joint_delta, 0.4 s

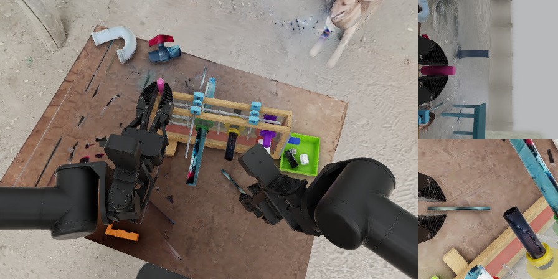R joints -61 -36 86 -107 -74 56 -16, 376 -6 38, 19 38 -91, 89 -45 0, 17. L joints 159 121 109 -117 36 -22 73, 464 240 222, 99 17 -1, 17 -99 0, 13. Camera 151 5 845, 37 15 -92, 37 -93 0

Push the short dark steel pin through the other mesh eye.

R506505508516514488512499 L500500500500500500500487
